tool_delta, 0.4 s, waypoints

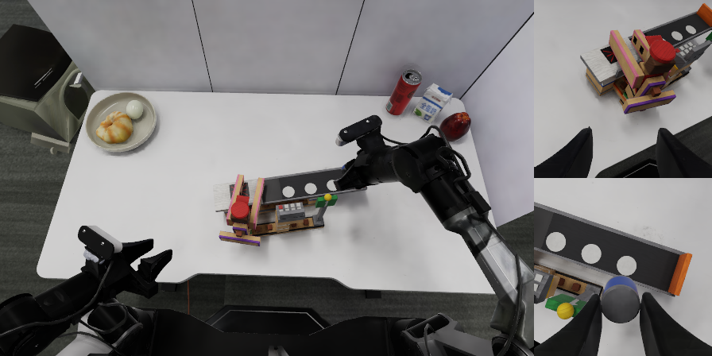R 169 604 295, -19 91 38, 88 -1 48, 23. L -207 598 130, 51 64 58, 85 -25 -46, 40. Camera 859, -1 91 42, 100 1 0

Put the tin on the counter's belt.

R518454527503496501477 L500500500500500500499
